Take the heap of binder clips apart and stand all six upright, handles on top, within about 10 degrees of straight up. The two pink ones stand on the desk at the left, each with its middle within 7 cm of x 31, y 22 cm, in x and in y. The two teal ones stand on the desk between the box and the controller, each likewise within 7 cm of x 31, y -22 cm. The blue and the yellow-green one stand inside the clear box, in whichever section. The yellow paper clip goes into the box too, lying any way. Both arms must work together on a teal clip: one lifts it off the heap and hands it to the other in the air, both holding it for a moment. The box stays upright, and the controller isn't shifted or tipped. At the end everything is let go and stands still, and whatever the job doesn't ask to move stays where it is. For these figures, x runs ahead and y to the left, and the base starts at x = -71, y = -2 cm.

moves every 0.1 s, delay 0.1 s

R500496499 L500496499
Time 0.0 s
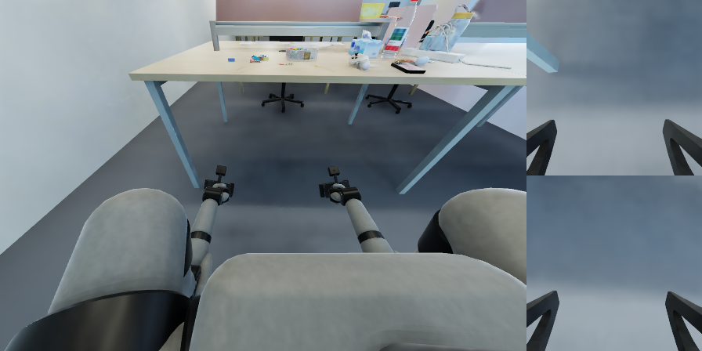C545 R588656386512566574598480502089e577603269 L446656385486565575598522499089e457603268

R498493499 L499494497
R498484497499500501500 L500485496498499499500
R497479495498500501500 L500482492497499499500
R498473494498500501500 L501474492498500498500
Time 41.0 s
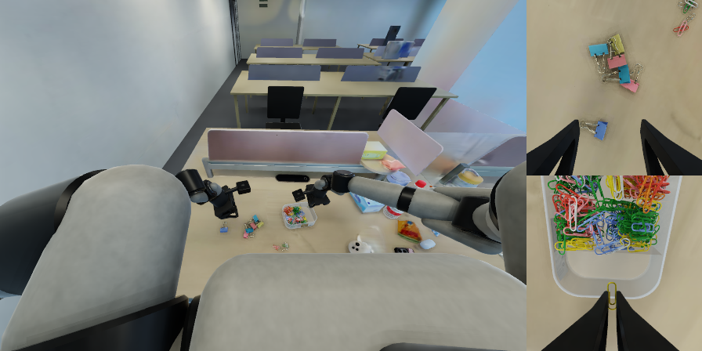C545 R555654353491600499481499598007e601562285 L473633335535593513533500406051e410551265

R499506501
R500507500
R501506499
R500503500
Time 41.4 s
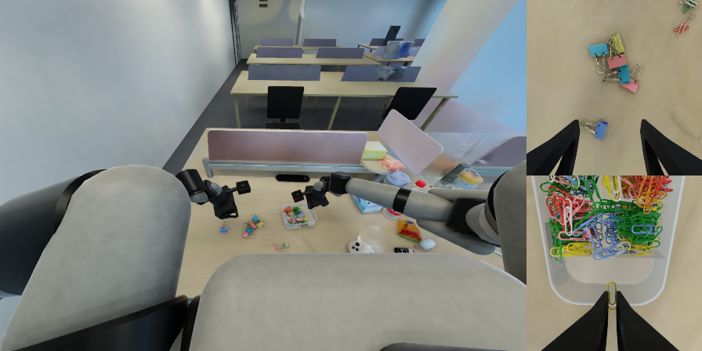C545 R555656353491600498483501599007e600564285 L473633335535593513533500406051e410551265

hold
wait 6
R499501499 L498499498498500499500
R499502498 L496500497496499497500
R498509496 L492501493491497494500
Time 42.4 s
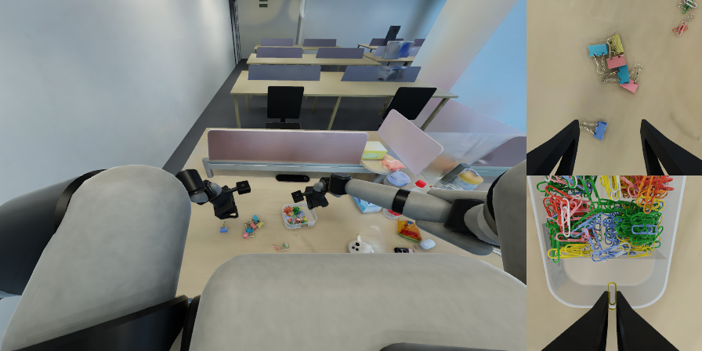C545 R555657353490600498484500599007e600565285 L473633334536592512533499406051e410550265

R498515496 L487502489488496492500
R499518496 L485503486486495490495
R499517498 L484503484484494489495
R499510501 L484504483484494489492e498489498
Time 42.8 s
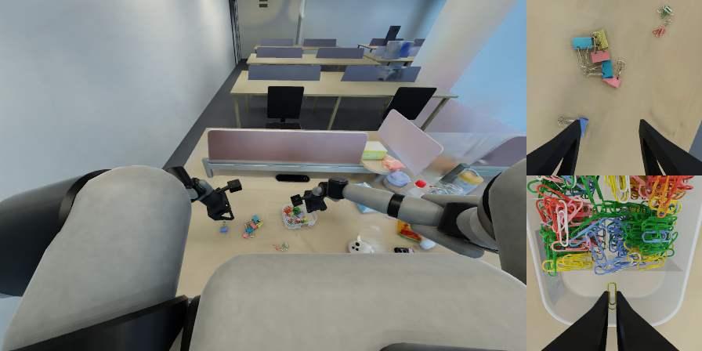C545 R555663351491600498485501599007e598568285 L469633330547588499537478410047e409547264

R499505501 L484503484484495489495
R498501501 L484501485484495489494
L486501486485494488500
R500499500500499500514 L485501486485494488495
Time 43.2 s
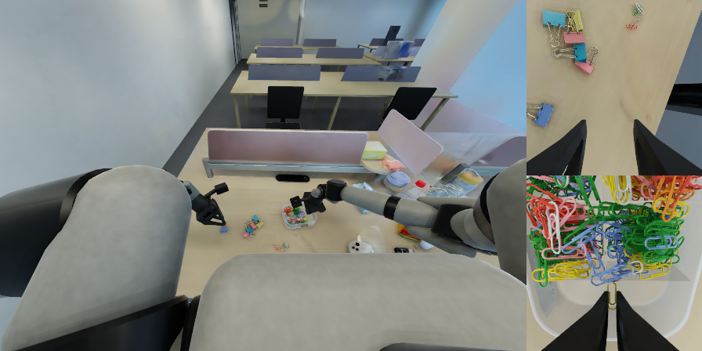C545 R554666352490600498485501599007e597569285 L463634324561577483538452421038e409545264

R501499501500499500509 L485503484484494488500
L486502485484494488495
L488501486485494488500
R500495500 L490501486486495488495
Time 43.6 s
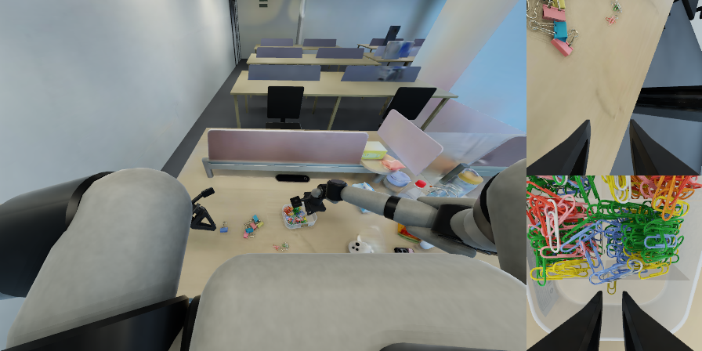C545 R554666352490600498484501599016e597569285 L455635318574562474536431437031e409547263

R499491499 L490502487486495489500
R497484498 L494501492490496492500
R494477498500498499500 L497501494494498495500
R485477495500496499500 L500500497497499497500
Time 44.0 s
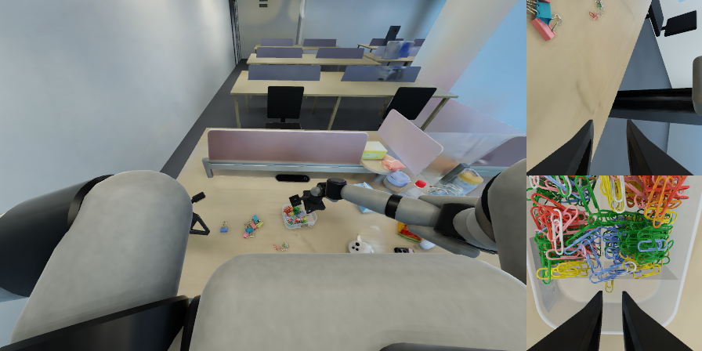C545 R553662352490600499483499598016e598568285 L452636314583547469529418451027e409551264

R476480492500495499500
R480487493500496499500
R478493494500496499506
R471495493501494499506
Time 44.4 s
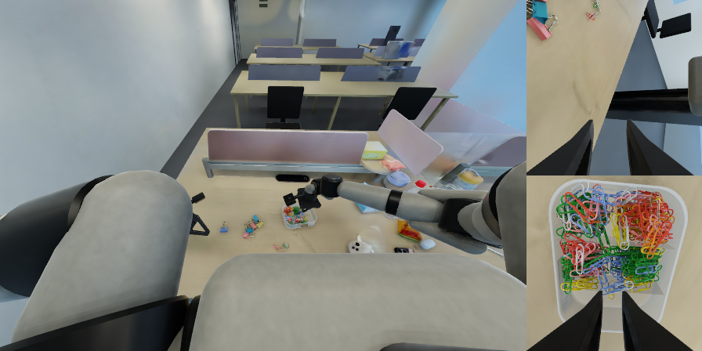C545 R545656350492600499478499597017e598566287 L452636314583546469528417452027e409551264

R461494490501492500500
R460495491501492499508
R463496493501493499508
R462498492501493499505
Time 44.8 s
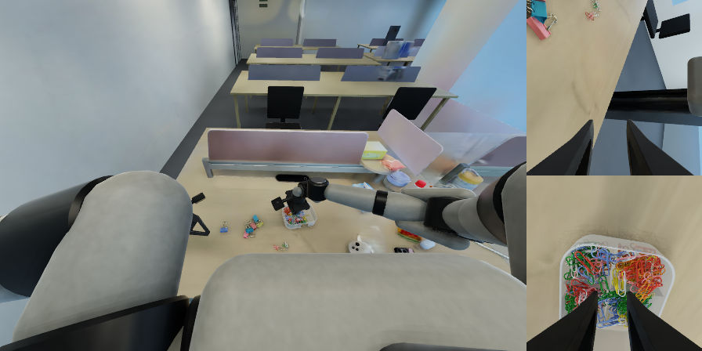C545 R531655347493600500468498595026e593567289 L452636313584545469528416453027e409552264

R478498495501496499500
R479499495500496499508
R475500495501495498508
R464500491501493498500
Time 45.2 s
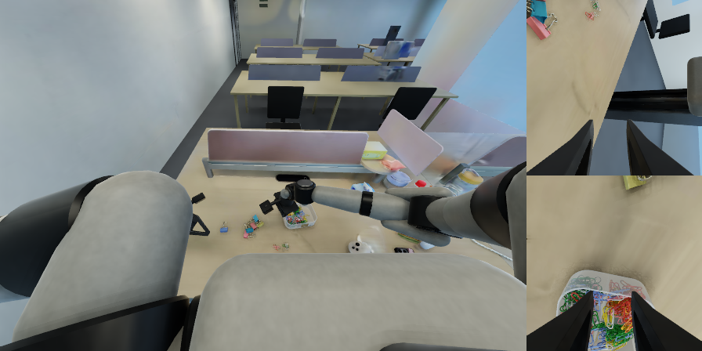C545 R522655345494600501462496592031e588569292 L452636313584545469528416453027e409552264

R474498492500495500500
R478498496500496499507
R476500496501495498507
R464499491501493499500
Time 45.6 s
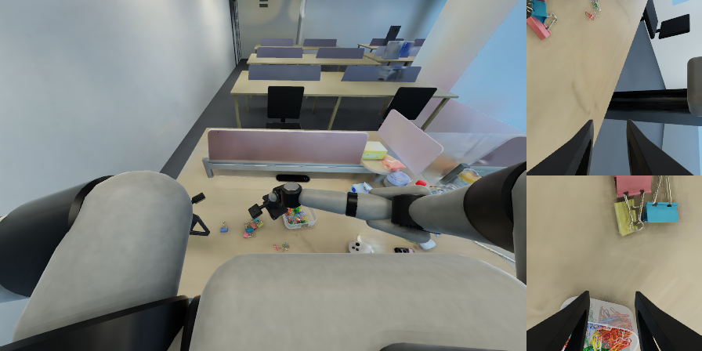C545 R510656342496600503454496589039e580571295 L452636313584545469528416453027e409552264

R474498492500495500500 Le501495503
R480501495500497499508 Le501494503
R485506495500497497508 L500497503
R482506493500496498505 L501497504
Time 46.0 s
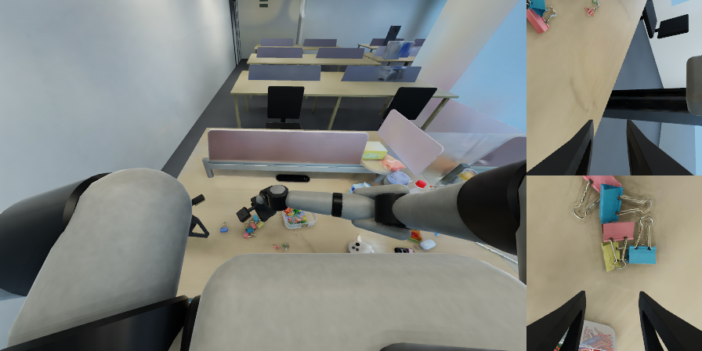C545 R499656341496600504448494585046e573573297 L451636312584545469528415455027e410551264

R479502493500496500500 L501498502
R487505495
R493508496
R495508495499498499500
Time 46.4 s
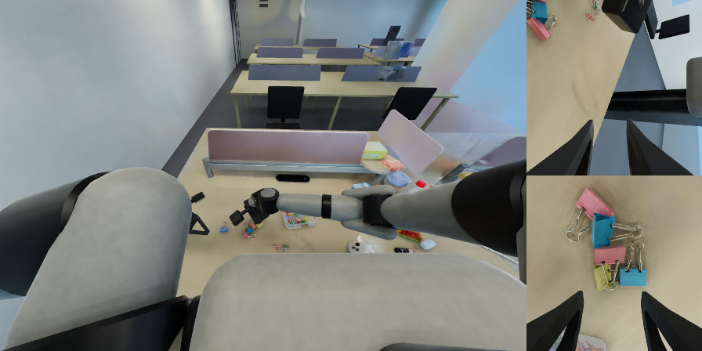C545 R493657339497600505445494583048e567575298 L451635314584545469528416453027e410550264

R495506496
R494505497
R496506498
R498507499
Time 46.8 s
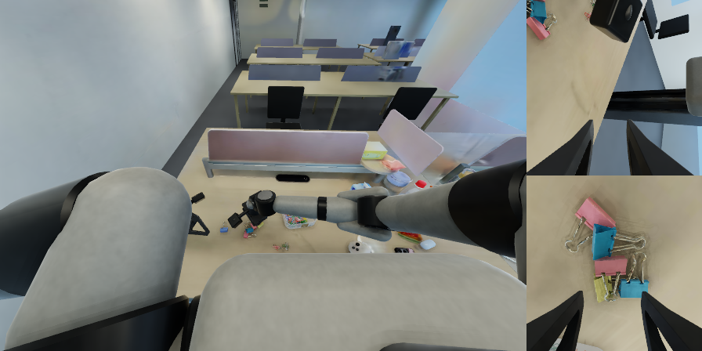C545 R491660339498600504444495583048e565576297 L452635314584545469528416453027e410550265

R499505499
R499502499
hold
hold
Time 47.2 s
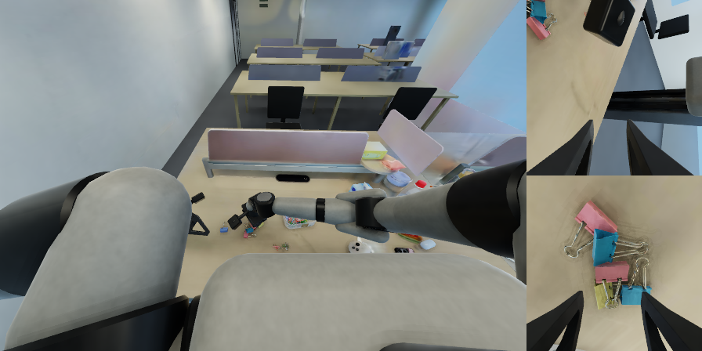C545 R491662338498600504444496583048e564577297 L452635314584545469528416453027e410550265

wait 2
R498502498498500499500
R497505497496501497500
R495510495495502496500
R493513495494502496500
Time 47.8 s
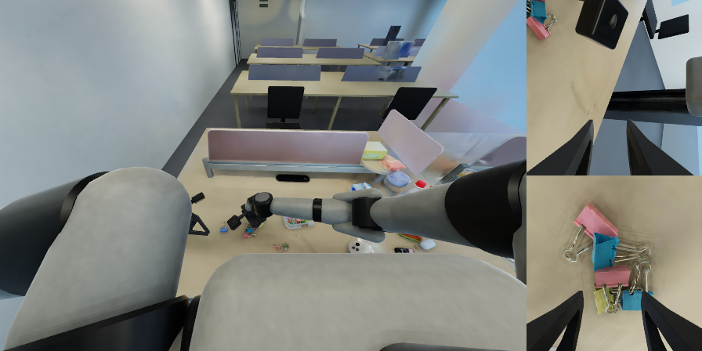C545 R490664338500600501444499583048e561577297 L452635314584545469528416453027e410550265

R495513496495501498500
R498512497
R500509499
R500507499
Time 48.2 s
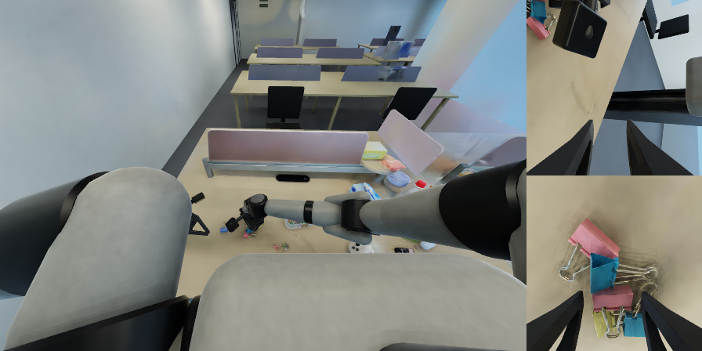C545 R489669337503600496445504584048e556579297 L452635314584545469528416453027e410550265

R500503499
R502502498
R503502498499500500495
R503502498499500500495
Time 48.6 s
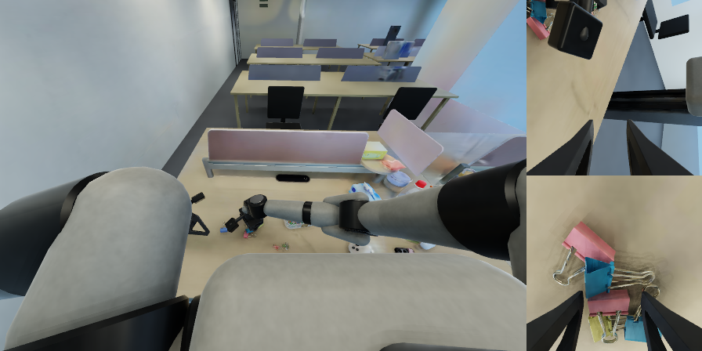C545 R488670337502600497445504583047e555579297 L452635314584545469528416453027e410550265

R502502498500500499492
R501501498500500499492
R502501499499501500492
R503502498499501500492
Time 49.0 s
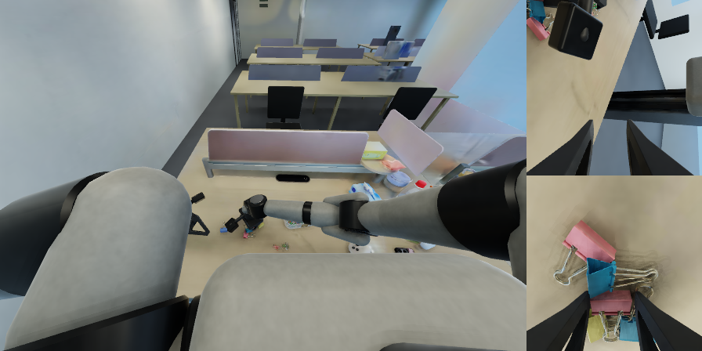C545 R488670337502600497445503583037e555579297 L452635314584545469528416453027e410550265

R501501498500500499492
R501500499500500500492
R501500498500500500495
R501500499500500500495
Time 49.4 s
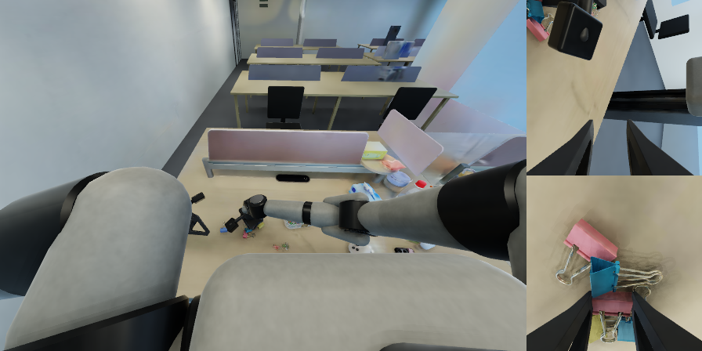C545 R488670337502600497445503583032e555579296 L452635314584545469528416453027e410550265

R501497499500500500506
R501494500
R504489501500498499500
R504484502501497499500
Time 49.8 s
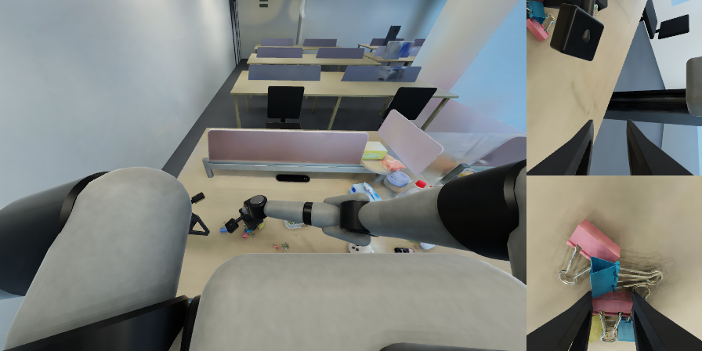C545 R488670337502600497444504583032e556579297 L452635314584545469528416453027e410550265

R504480504503493500500
R505481503503489500500
R509485503504485500500
R511488503505483500500
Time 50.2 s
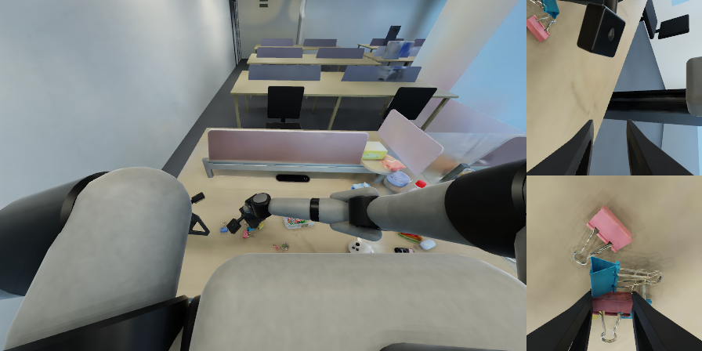C545 R490664336503600501435502576032e561576298 L452635314584545469528416453027e410550265

R511488504506482500500
R510487506506482500500
R509486508507481501500
R509486507507481501500
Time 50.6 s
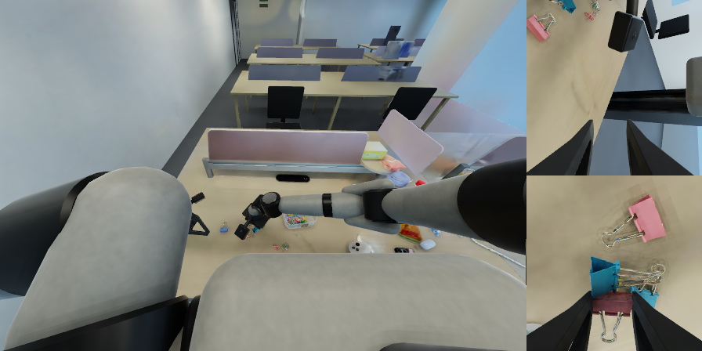C545 R495662335502600507418498557032e568570299 L452635314584545469528416453027e410550265

R510487506507482500500
R509487506507482500500
R508486506507481501500
R508486506507481501500
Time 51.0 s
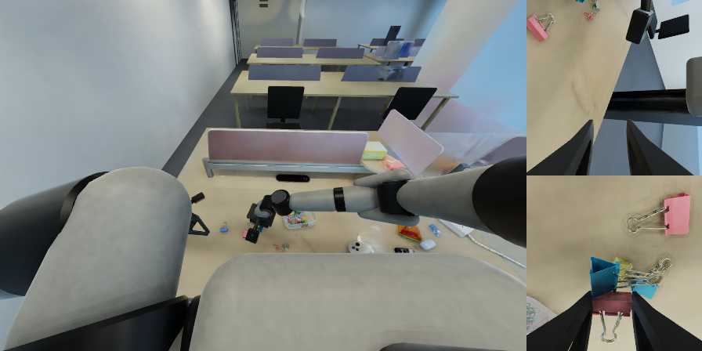C545 R499659336499599515406495533032e573564300 L452635314584545469528416453027e410550265

R509486506507481500500 L505499504499501501500e503498506
R508486505506481500500 L511499508e504501509
R506487505506483501500 L521497518499502502500
R506487505506484501500 L526497522498502503500
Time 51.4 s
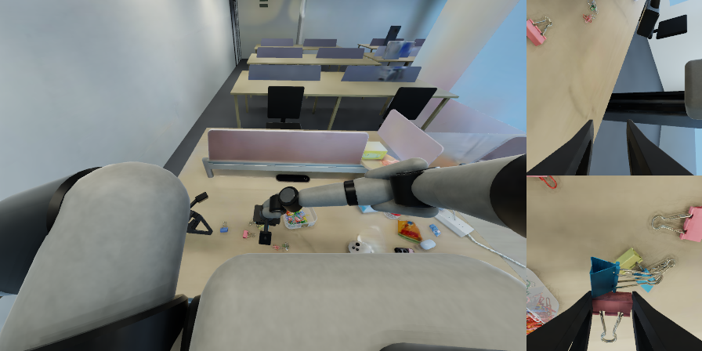C545 R503656336495598520401493509032e577558301 L454636314584544468527415454027e411551266

R504489503504488500500 L524497519499502502500
R503489504504489500500 L523497518498502502500
R502489504504488501500 L524499520497502503500
R504490502504487501500 L530497523498503502500
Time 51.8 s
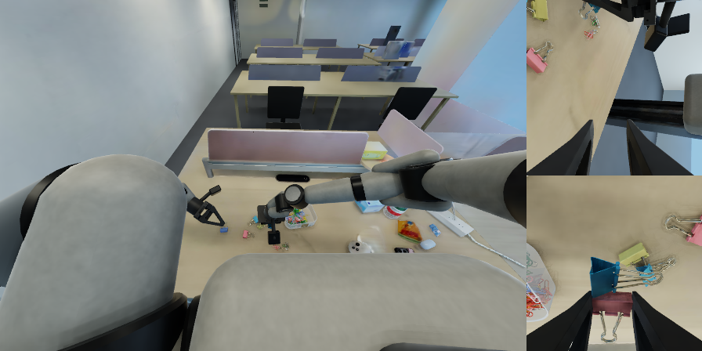C545 R506654337491596525401493491032e579553301 L464635322581546465529415456027e414556272

R502491503504492500500 L522496515498502501500
R502491503503492500500 L520497513497502501500
R501490503504489501500 L522499516496502503500
R504489503504487501500 L531496521497503502500
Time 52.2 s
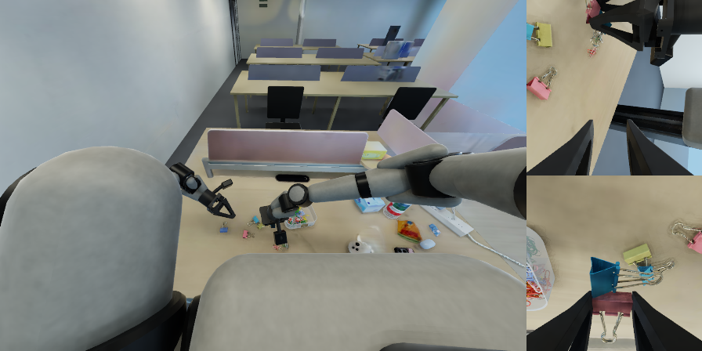C545 R508652337487595527403494475032e581550301 L473635330579549462532415458027e421560281

R502491503503491500500 L524493514498503500500
R501490503503492500500 L522495514498502500500
R502490502504489501500 L522498516496502502500e525495525
R504490501504487501500 L531496520496503502500e533494531
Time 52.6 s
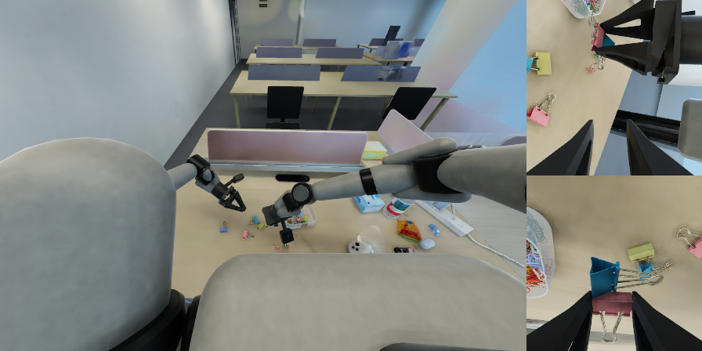C545 R510651337484594528407495464032e582547301 L482634337577549459533415459027e428563288

R503491503503492500500 L525492516
R501490503503491500500 L523492515499502500500
R500490501504489501500 L520497513497501502500
R503491501503490500500 L522498512497501501500
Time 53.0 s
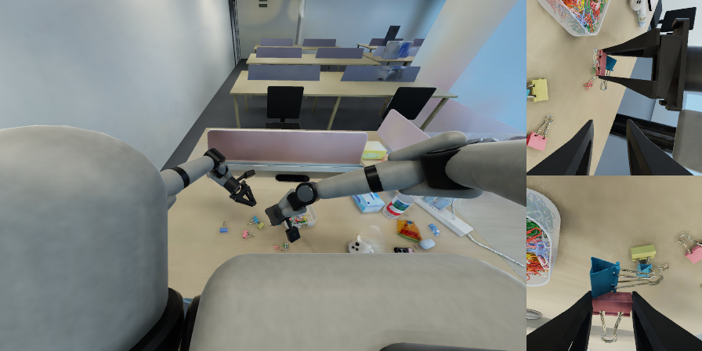C545 R512649337479593530414497450032e583543301 L492635343574550454534414462027e440561298

R502492502503492500500 L523495511498502500500e528490518
R501491503503492500500 L517497507e523490514
R501492502503492501500 L514497505499501500500
R500492501502493501500 L512499502
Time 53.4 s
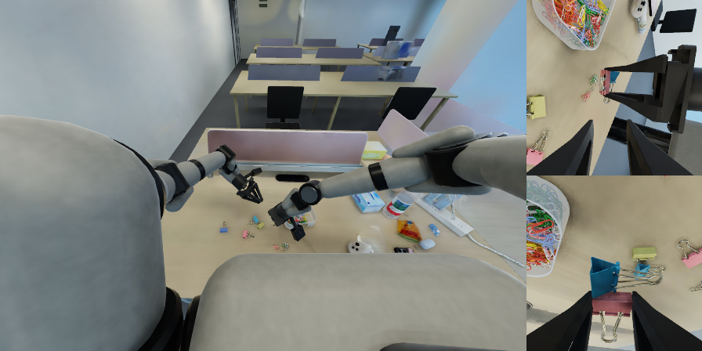C545 R513648337476592530420499440032e584541301 L499635347573550452535414464027e449559304

R500493501502494500500 L510500501
R499492501502494500500 L507501501499501501500
R498493501501495500500 L504502500e511495505
R499493501501496500500 L505500498
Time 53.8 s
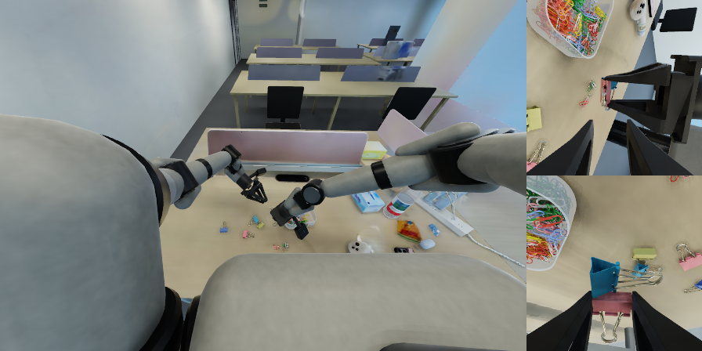C545 R515647337474592530424500435032e584539300 L503636347572550451536414464027e453559305

R499493502502495501500 L506499498
R499494502502496501500 L504502497
R499494501 L503500497
R497494501 L502501497
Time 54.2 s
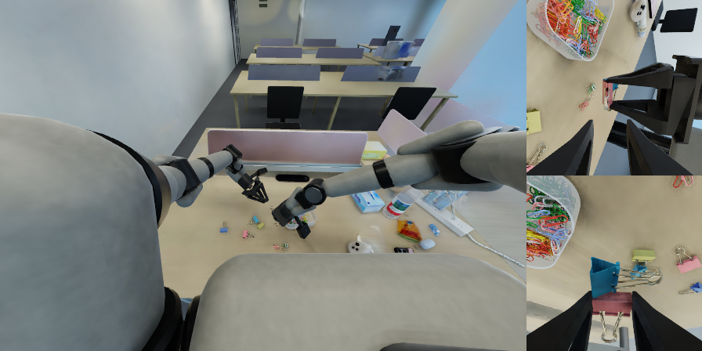C545 R515647337473591530427500432032e584538300 L504636348572550452536414464027e454558306

R496494502 L501501498
R496494502 L500501498
R496494502 L501500498
R497496501 L500500498
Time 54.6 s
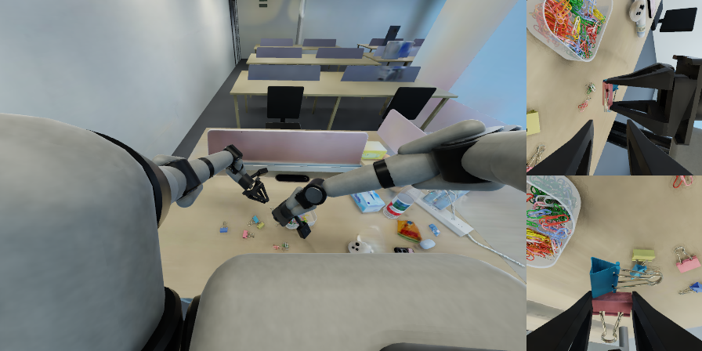C545 R515646337472591530427501431032e584538300 L504636347572550451535414464027e454558306

R498497501
R499498501
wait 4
L503501499500501500500
L505503499500502501500
L509506497500503502500
L510507496500503502500
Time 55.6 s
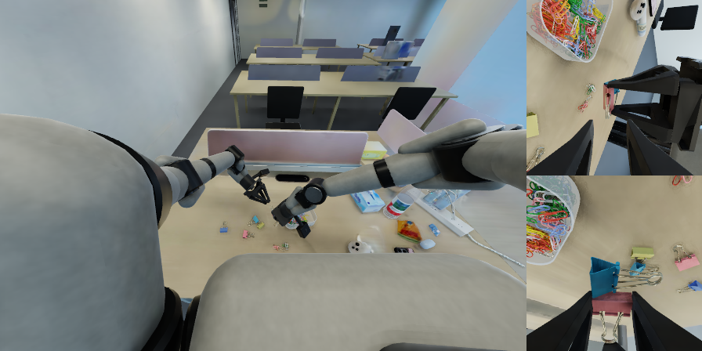C545 R515646337472591530428501431032e584537300 L506637347571550450535414463027e456559306

L507506496
L504506496500501501495
L502506496500500501495e504498501
L504506495500500501495e503498501
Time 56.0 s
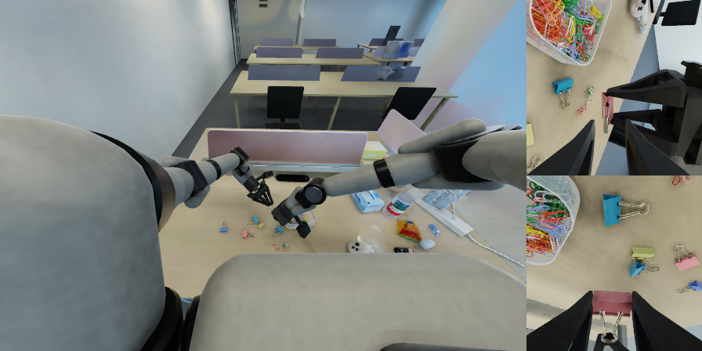C545 R515646337472591530428501431032e584537300 L509639345569551448535414463024e458560306

L504503497
L505500500
L504501499
L503501499501500499495
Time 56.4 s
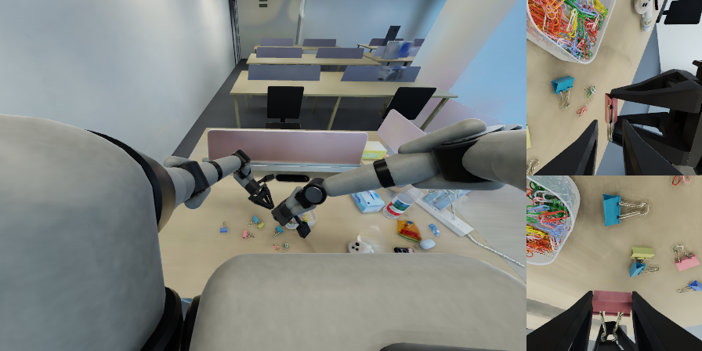C545 R515646337472591530428501431032e584537300 L510641343568551448536414463020e459560306

L501501500500500499495
hold
hold
hold
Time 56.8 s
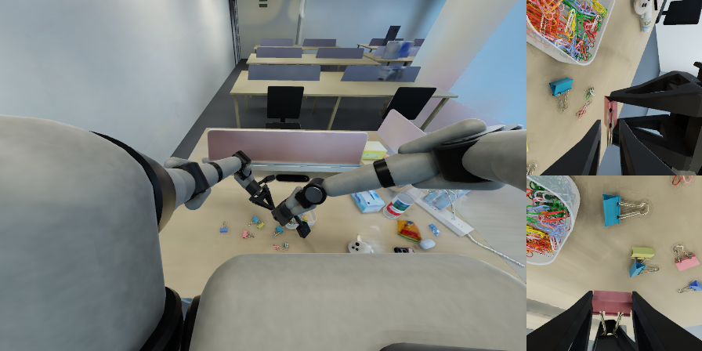C545 R515646337472591530428501431032e584537300 L511641342568551448536414464015e459560306

hold
L499499501501500500495
L500498500501500500495
L500499500500500500495
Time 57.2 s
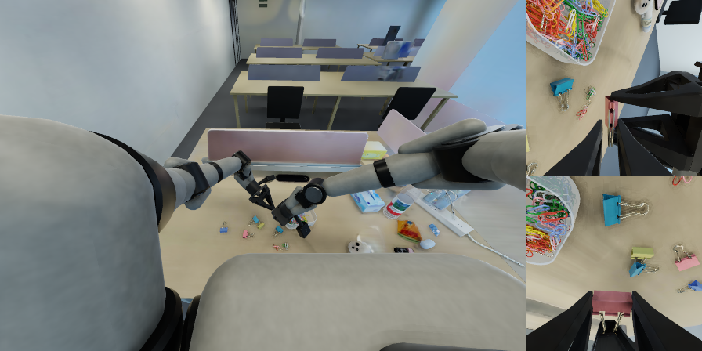C545 R515646337472591530428501431032e584537300 L511641342568551448536414463011e459560306

L500499501500500500495
L500499501500500500495
hold
hold
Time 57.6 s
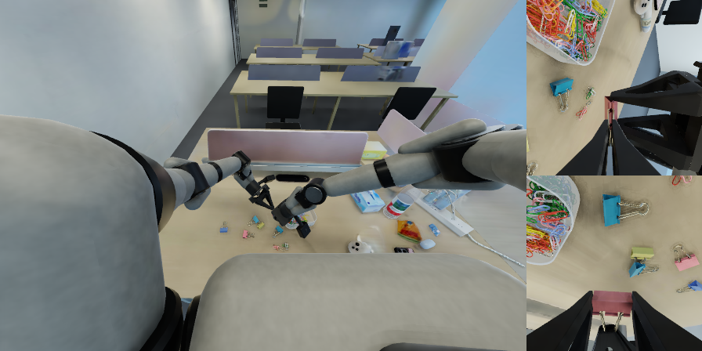C545 R515646337472591530428501431032e584537300 L511641342569551448536414463003e458560306

hold
L500499500500500500509
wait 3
R500499500500500500514
hold
R500499500500500500496
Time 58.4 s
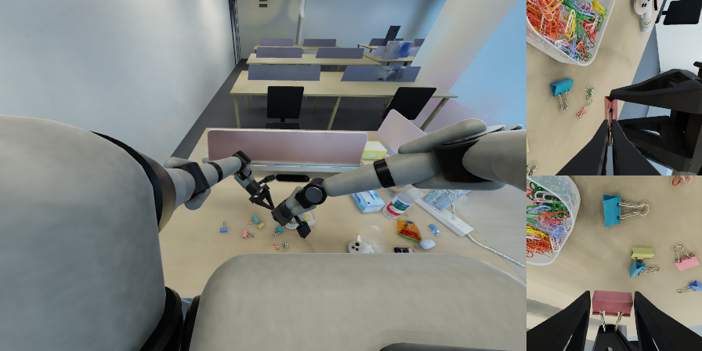C545 R515646337472591530428501431040e584537300 L511641342569551448536414463003e459560306

R500499500500500500492
R500499500500500500504
R500499499500500500509
R500499499500500500516
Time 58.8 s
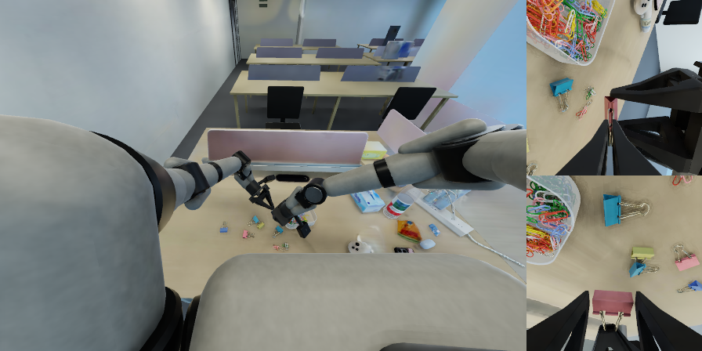C545 R515646337472591530428501431038e584537300 L511641342569551448536414463004e459560306

R501499499500500500512
R503497498500500499506 L499498501
R505495496 L497497503
R510491492 L494494506
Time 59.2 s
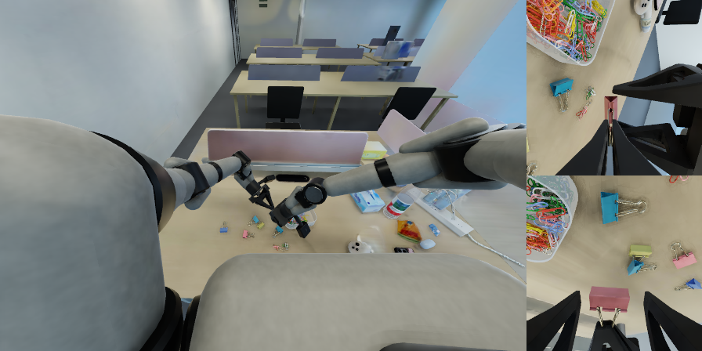C545 R514644336471591530428500430052e585536300 L511641343569551448536414463004e459560306

R515490488499501499500 L491493509501501501500
R516491489496505500500 L489493510504503501500e502487504
R514491493494507500500 L487494510507505501500
R511495494489510500500 L482499506510507503500
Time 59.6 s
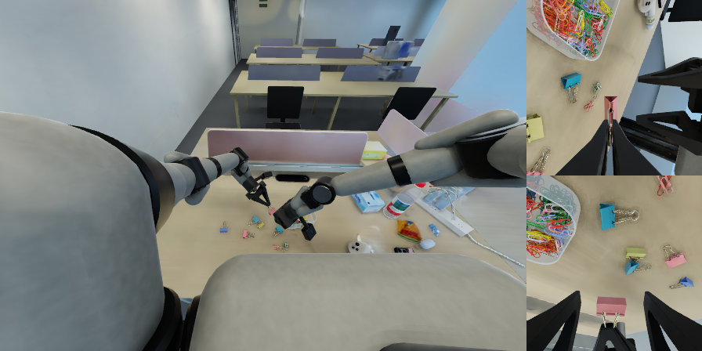C545 R518641332471591529428499431052e588533298 L507640346567553448536416460004e459558307

R506497496487512501500 L476505503513508505500
R504500498486513502500 L474507503515510506500
R508503496484514501500 L473507503515510506500
R508503495484514501500 L474507504516510506500
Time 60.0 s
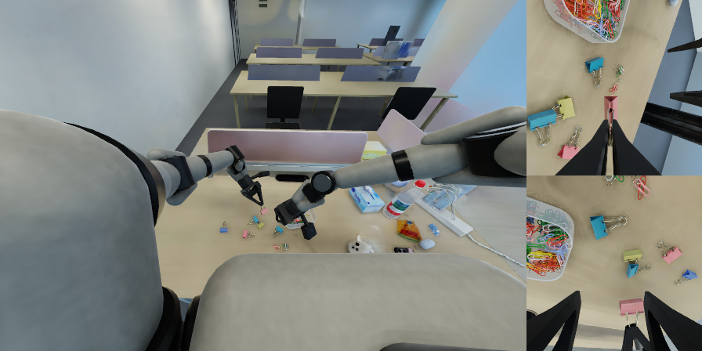C545 R520639331473595516417485446052e589532297 L498641347556567451534428440004e451554305

R505502496485513501500 L473507503516510506500
R505503496485513501495 L473507503516510506500
R505503496484513501495 L472507504516511506500
R504502495484513501495 L472507504516511507500
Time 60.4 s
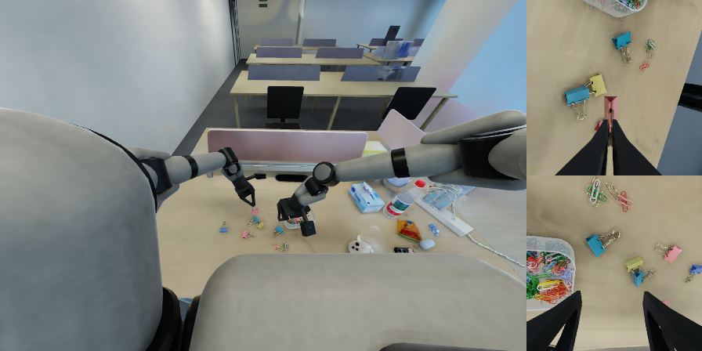C545 R521639330472596503410475465051e590534297 L490644348545579459529443423004e444552302

R503502496485513501500 L473507504516510507500
R502502494485513501500 L474507503516510506500
R502502494484513501500 L473507503516511506500
R502502495484512501500 L472507503516511506500
